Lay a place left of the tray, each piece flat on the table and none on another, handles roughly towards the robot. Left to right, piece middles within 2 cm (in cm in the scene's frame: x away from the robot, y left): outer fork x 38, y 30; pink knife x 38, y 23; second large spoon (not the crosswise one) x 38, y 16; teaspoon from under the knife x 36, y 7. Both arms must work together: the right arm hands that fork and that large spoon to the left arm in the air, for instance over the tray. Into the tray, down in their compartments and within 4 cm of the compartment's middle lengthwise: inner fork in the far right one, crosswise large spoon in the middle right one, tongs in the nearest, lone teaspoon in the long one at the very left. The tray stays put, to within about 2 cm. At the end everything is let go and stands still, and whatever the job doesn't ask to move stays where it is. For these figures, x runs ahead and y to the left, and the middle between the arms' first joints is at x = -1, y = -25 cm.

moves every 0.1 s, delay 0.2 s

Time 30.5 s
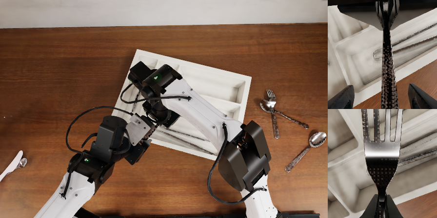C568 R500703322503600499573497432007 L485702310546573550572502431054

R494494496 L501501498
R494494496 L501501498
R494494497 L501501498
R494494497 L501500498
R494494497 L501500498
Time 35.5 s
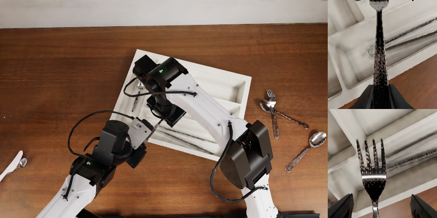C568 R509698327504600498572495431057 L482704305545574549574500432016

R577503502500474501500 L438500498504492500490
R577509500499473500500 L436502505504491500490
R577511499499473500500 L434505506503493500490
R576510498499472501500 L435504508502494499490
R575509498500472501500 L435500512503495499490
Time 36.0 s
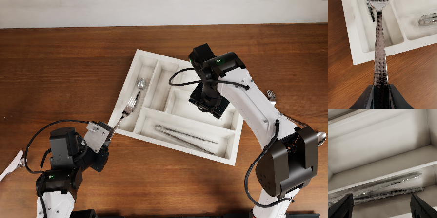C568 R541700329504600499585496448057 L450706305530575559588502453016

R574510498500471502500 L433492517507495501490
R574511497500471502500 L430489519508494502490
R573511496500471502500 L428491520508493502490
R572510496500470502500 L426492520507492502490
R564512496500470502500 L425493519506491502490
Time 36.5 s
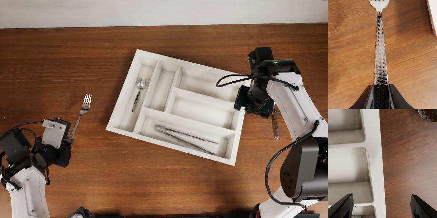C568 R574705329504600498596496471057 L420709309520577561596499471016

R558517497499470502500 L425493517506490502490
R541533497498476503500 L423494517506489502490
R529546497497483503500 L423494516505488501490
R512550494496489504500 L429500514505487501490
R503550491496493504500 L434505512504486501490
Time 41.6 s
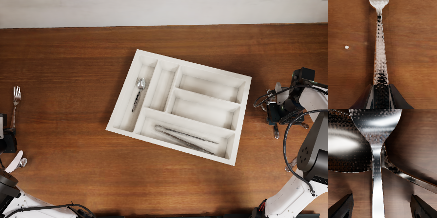C568 R598729330502600501600498502037 L367728322496571570600505500020

R503510492497500499482 L506514494496499497500
R504509492497500499489 L506514494496499497500
R504510492497500499489 L506514494496499497500
R504510492497500499489 L506514494496499497500
R506497497499500498490 L503500496497499499500
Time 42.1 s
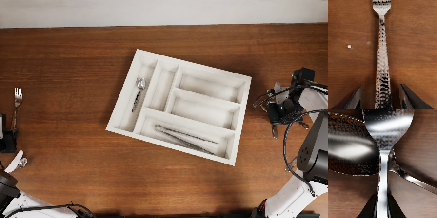C568 R598729330500600502600500502011 L367728321496571570600505501037

R508484502501500497490 L499485498498500500500
R508461502502499497490 L499460497495502503500
R507438504503498497490 L498435497492504507500
R497427514507485497490 L489427484486511515500
R487426522509472497490 L477426475482519523500
R469449528507461498490 L473447454478526525525
R452469532505454498490 L471469435476529525525
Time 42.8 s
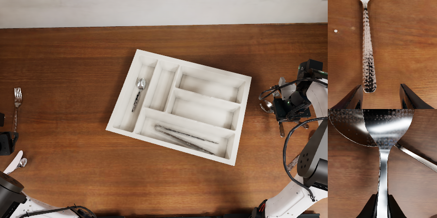C568 R597712329501600497599500511011 L372717313507585552600496494038

R441482536503452499490 L470482421474531521512
R437491537501452499490 L472484417473533518500
R435495539500453499490 L473486428474535516500
R434494539501453500490 L476492437473536512500
R437492539502453500490 L480509453481527509500
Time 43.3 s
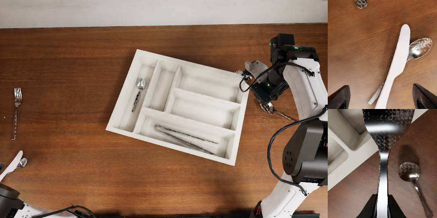C568 R573704343502600500575498566011 L366713283506598517592501461062

R441493537503453500490 L481524463489517507500
R455510528502465501490 L487534476495509505500
R468525520502476501490 L497540486497506501500
R484540510500487501490 L500531495499505500500
R493548506500493501490 L500521498499503500500
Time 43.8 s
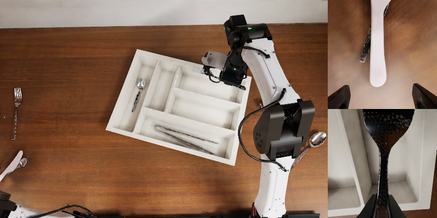C568 R551705356501600502534497594011 L360724269501600500582499443062

R497552496497496500490 L497512499
R498553493495497500490 L497514500
R498542493496497500490 L498513500
R498532494497498500490 L501513499
R498524494497498500490 L503512499
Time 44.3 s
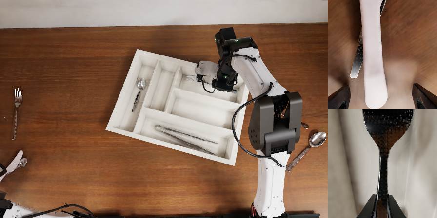C568 R550723359501600505529495595011 L359729269500600500581500441062

R498521495498498500490 L503512499
R498517495497498500490 L503512499
R498513494497498500490 L503512499
R498509495 L503512499
R498507496 L503512499
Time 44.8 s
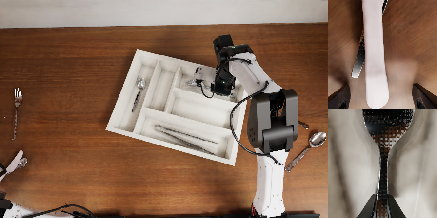C568 R550728359501600504529496596011 L359729269500600500581500441062

R498507496 L503512499
R498507496 L503512499
R498507496 L503512499
R498507496 L503512499
R498507496 L503512499
R498507496 L503512499
R498507496 L503512499
R498507496 L503512499
R498507496 L503512499
R499506496 L503512499
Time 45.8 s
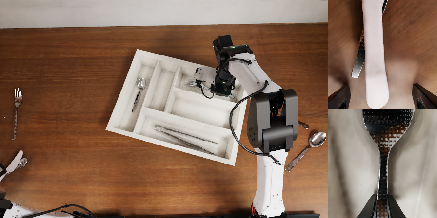C568 R550728359501600504528496596011 L359729269500600500581500441062

R499506496 L503512499
R499506496 L503512499
R499506496498500500515 L503512499500501499460
R499506496498500500515 L503512499500501499460
R499506496498500500512 L504512499500501498460
R497507492496500502500 L505511499500501497476
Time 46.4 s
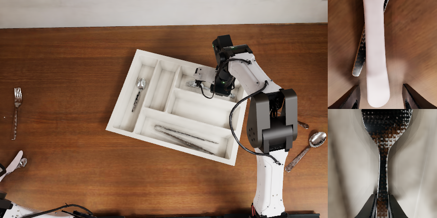C568 R550728360502600507528493596024 L359729269499600500581501441024

R497507492496500502500 L505511498501501497480
R497507492496500502500 L506511499500501497480
R497507492496500502500 L506510499500501497480
R497493496498500502500 L500497501501501500490
R496479499500500503500 L495484502502501502490
R496456498 L497459503502499502490
R496433501502500503500 L496434504502497503490
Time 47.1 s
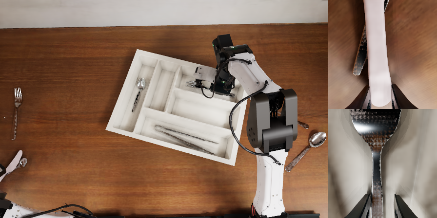C568 R550728359503600505528495596025 L359729269499600499581501441020

R503417506506502503500 L496427525504487508490
R512410507509504504500 L500430545505479512490
R537432497509506503525 L517453565504474509490
R558455492509508503525 L527472575504471506490
R577477480505510502512 L531481577503468505490
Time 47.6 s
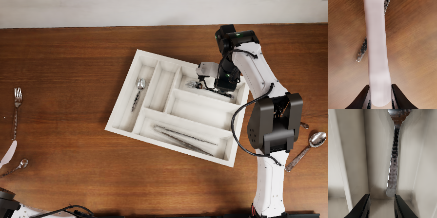C568 R552710354503600497528502596038 L366713278503600498587496451020

R581492474503509502500 L531482576503466504490
R577495472503506501500 L528485576503464505490
R575491473504504501500 L526491575503462504490
R570490477505504501500 L520507559503468503490
R567493479506504500500 L513518545503476503490
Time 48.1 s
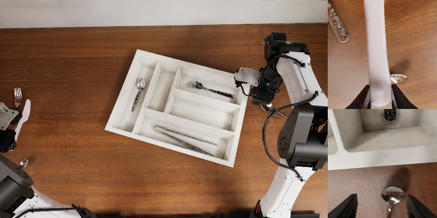C568 R585712342502600495542504591050 L382712308502600498598498481020

R550506485506502500500 L504528527503484503490
R536516490505500500500 L499534515503490502490
R519522495504499500500 L499529504501494501490
R508527499503499501500 L502522501
R504524499 L500513503
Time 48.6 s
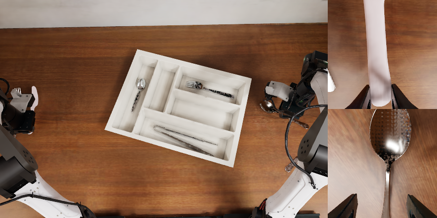C568 R604721336502600498545501589050 L386726319501600499600499500020

R503520497 L499509505
R504513499 L499505504
R504509501 L500505504
R504507501 L500505504
R504507500 L500505504
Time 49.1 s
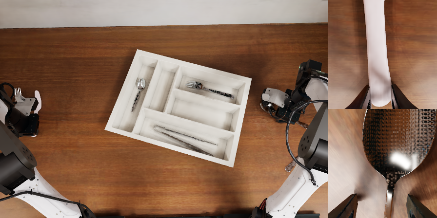C568 R604729335502600498544501590050 L387729318501600499600499502020

R503507499 L500504504
R503507499 L500504504
R504507498 L500505504
R504507498 L500504504
R503507498 L500504504
R503507498 L499505504
R503507498501502501460 L500505504501500501523
R503507498501502501460 L500504504501500501523
R506506499501503501470 L500504503501500501519
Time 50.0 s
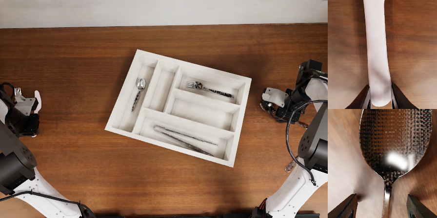C568 R604729335502600499543500590030 L387729319501600499600499502023

R505506500501503501489 L499505501
R505506500501502501494 L499504501
R505506500501502501495 L499504501
R505506500500502501495 L499504501
R506493504503502500495 L496492505502500502500
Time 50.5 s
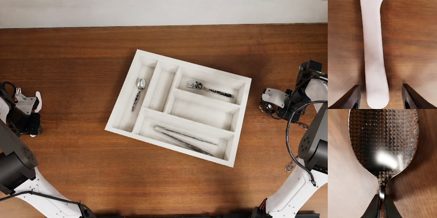C568 R604729335502600499543500590006 L387729319500600499600500502042

R508481509505502499495 L494479509504500503500
R508458508505502499495 L494458508504505504500
R507435507505502499495 L493437508504510505500
R503416511507501498495 L486430499504524508500
R499404513510500497495 L481430490505536511500
R474422513511498497495 L478447473502544510510
R450446512510496498495 L474464459499548509510
R429468507507496499495 L475480444495550507505
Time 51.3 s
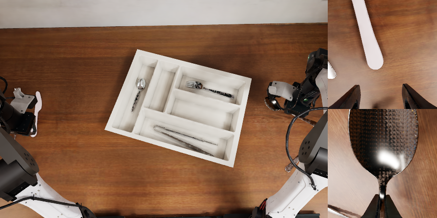C568 R602708334500600495542504591006 L386713314498600496597501475047

R424480501504498500495 L477488437492551506500
R426483497504501500495 L479489449493551506500
R427482499505502500495 L481490460494549506500
R427480500506503500495 L484504472497536505500
R428479501506503500495 L487517476498523504500
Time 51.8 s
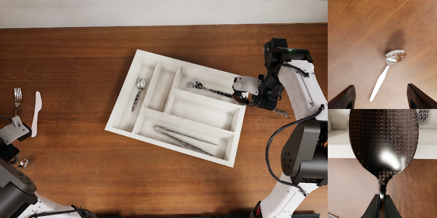C568 R569706335502600495529504596006 L377714292492599489569498428052

R429480503506503501495 L492525484499513503500
R429481507506503501495 L495527492500508502500
R445500508505505501495 L497522498500505502500
R460517507504506501495 L499519498500503500500
R481530507503507501495 L498512499
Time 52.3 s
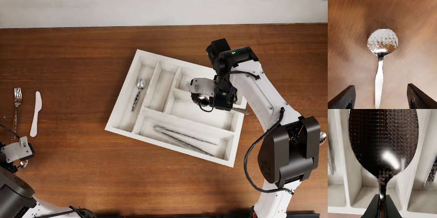C568 R538705334503600497522502598006 L374726286488599490555498416052

R496540503501506500495 L497509500
R502542500499505500495 L497505500
R503538499499504500495 L498505500
R502525501500503500495 L499505499
R502516502501503500495 L499505499
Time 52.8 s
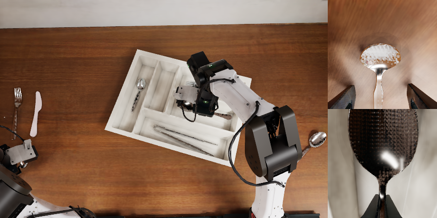C568 R533723336502600499525501597006 L374729286487599490554499416052

R501509504502503500495 L499505499
R501508503501503500495 L499505499
R502505501500503500495 L499505499
R503505501500503500495 L500505499
R503505500500503500495 L500505499
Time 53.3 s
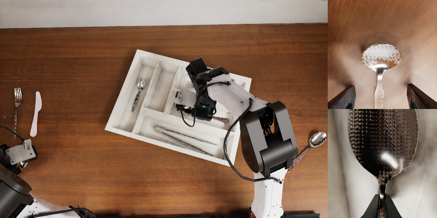C568 R533728336502600500525500597006 L374729286487599490554499416052

R503505500500503500495 L500505499
R503504499499503500495 L500505498
R503504498499503500495 L500505499
R504503497498503499495 L500505499
R504503497498503499495 L500505499
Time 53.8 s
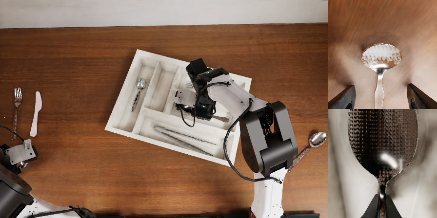C568 R532728337501600501525498597006 L374729286487599490554499416052

R504503498498503499516 L500505498500501500460
R504503498498503499515 L500505499500501500460
R503504497498503500512 L502502497499500499468
R503504495497503500500 L503502497499501498487
R503504495497503500500 L503502497499501498491
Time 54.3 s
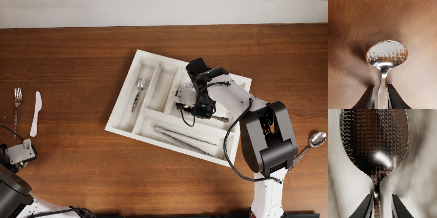C568 R533728338502600503525496597020 L373729287485598491554500416009

R502504495497503500500 L502502498500501499491
R502504495497503500500 L502502498500501499491
R501491499499503501500 L499489500501501500491
R499478503501503502500 L494477504503501503491
R499455502501503502500 L494453504503500503491
R499433504503503503500 L491430505504499505491
R504418508507515504500 L496420519506489508491
R510409509510527505500 L504423529507479509491
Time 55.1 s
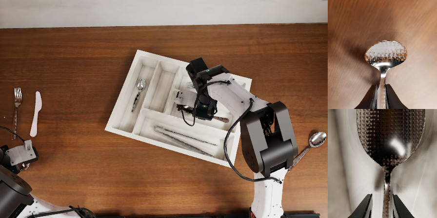C568 R535724334506600494525504597021 L376723284492599486554492416009

R523430504510539505530 L525450542506470507491
R534455501510546504530 L538471554506465507491
R552478491506551503514 L547483558506463506491
R564491480502552502500 L549489559505460505491
R569492480504552502500 L551492560505459504491
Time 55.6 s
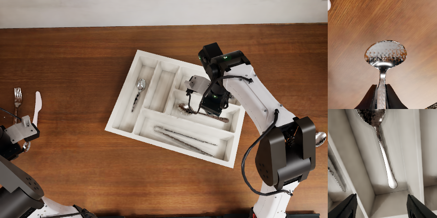C568 R544705331505600497560500580050 L389707298492598483574494433009

R569489481506551502500 L553492562505459504491
R568488482507550502500 L555490565507458503491
R567489482507549502500 L556490565507458503491
R567491482506549501500 L552495559507459502491
R567492481506548501500 L547500553507460501491
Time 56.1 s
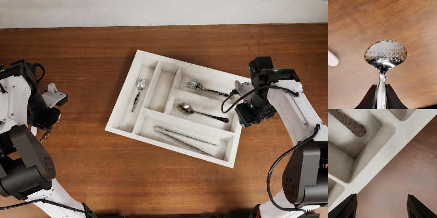C568 R574708321503600494596498527050 L413708320496598479595497468009

R567492480506548500500 L534514539506470500491
R568492479506548500500 L524526530505480500491
R567492480506548499500 L514533519504488500491
R567492480506547498500 L509535510502493499491
R553496484506544498500 L506527502501496499491
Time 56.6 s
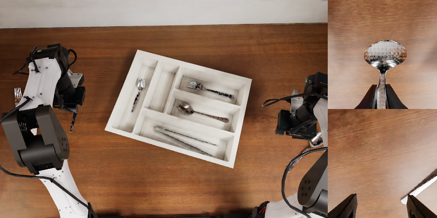C568 R603710310500600493594497466050 L426718335499599483600501499009

R542499489505540499500 L505519502
R532514493504527500500 L504512503
R529526494503517500500 L504510504
R518534495502509500500 L504506503
R508536495500505501500 L504501503
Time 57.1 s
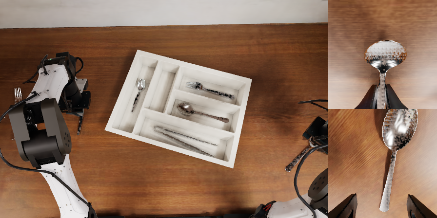C568 R620716305502600498571497430050 L426728334500598482600501502009

R503527497501503501500 L504498504
R503518498501503501500 L504498504
R504510500502503500500 L504498504
R505508501502503500500 L504498504
R505504500502503500500 L504498504
